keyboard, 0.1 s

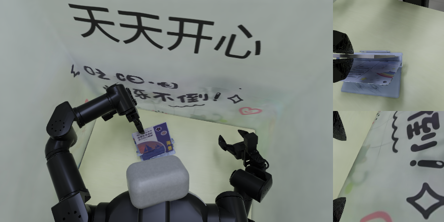R 289 1038 330, -23 57 79, 96 1 28, 92. L -148 1087 350, 30 86 -42, -29 50 81, 6. Camera 1286, -2 92 40, 100 2 0

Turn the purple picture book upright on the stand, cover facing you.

L> x6
